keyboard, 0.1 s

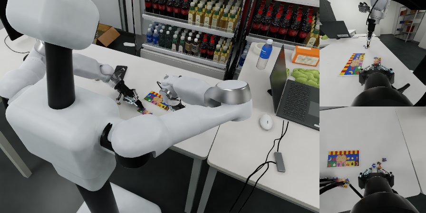R 99 956 871, 15 97 20, 81 0 -59, 22. L -99 968 945, 71 50 -50, -58 0 -81, 8. Camera 978, 0 71 70, 100 0 0

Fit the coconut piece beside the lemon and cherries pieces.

R> a1 f1 w1 L> x1
